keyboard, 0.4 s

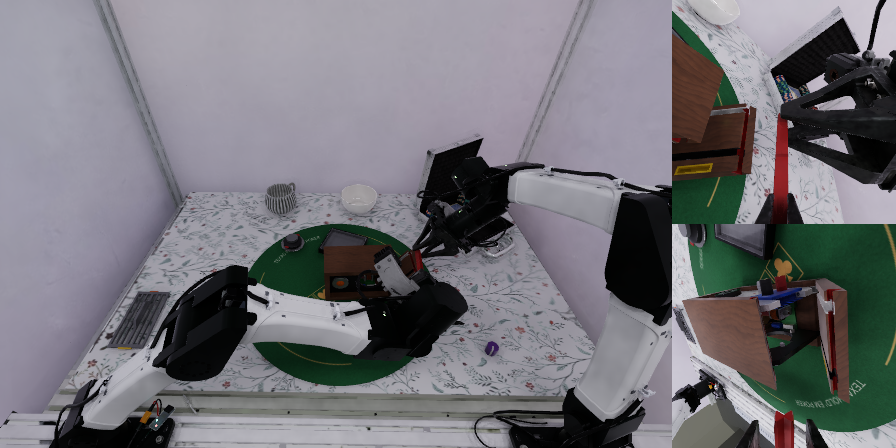R 190 505 503, -66 75 2, 74 66 -12, 27. L 176 510 434, 29 22 93, 66 -75 -3, 7. Camera 655, 0 65 76, 100 0 0

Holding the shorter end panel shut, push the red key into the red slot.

L> f1 w1 x7
